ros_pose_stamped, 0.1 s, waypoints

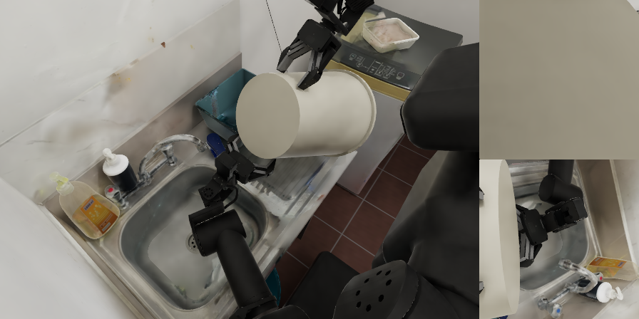R 395 -131 501, 19 65 -73, 94 -33 -5, 70. L 413 -60 312, -4 -99 15, -99 2 -14, 107. Camera 142 368 933, 37 -45 -81, -78 -63 -1
right_pose: {position: {x: 0.3946, y: -0.1308, z: 0.5015}, orientation: {x: -0.764, y: -0.532, z: -0.284, w: 0.228}}
right_gripper: {position: 0.0698}
left_pose: {position: {x: 0.4130, y: -0.0602, z: 0.3116}, orientation: {x: 0.418, y: -0.501, z: 0.564, w: 0.507}}
left_gripper: {position: 0.1066}

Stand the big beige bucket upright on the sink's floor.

right_pose: {position: {x: 0.3957, y: -0.1278, z: 0.4961}, orientation: {x: -0.768, y: -0.533, z: -0.275, w: 0.226}}
right_gripper: {position: 0.0590}
left_pose: {position: {x: 0.4142, y: -0.0607, z: 0.3137}, orientation: {x: 0.408, y: -0.494, z: 0.573, w: 0.511}}
left_gripper: {position: 0.1064}
